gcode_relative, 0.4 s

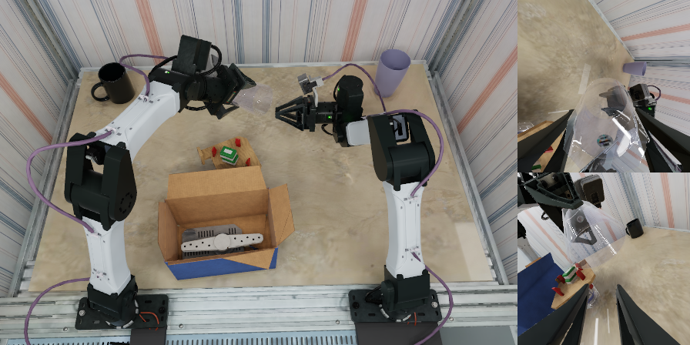R 465 -64 132, 4 100 -2, 86 -4 -50, 33. L 470 27 201, 39 -67 -63, 25 -58 77, 71. Camera -169 -2 936, 50 0 -87, -2 -100 -1

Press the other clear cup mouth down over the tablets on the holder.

T1 G91 G1 X0.0 Y0.0 Z0.0 A0.0 B0.0 C0.0 S34.1
T2 G91 G1 X-33.5 Y11.1 Z10.3 A14.4 B1.3 C-4.7 S50.4
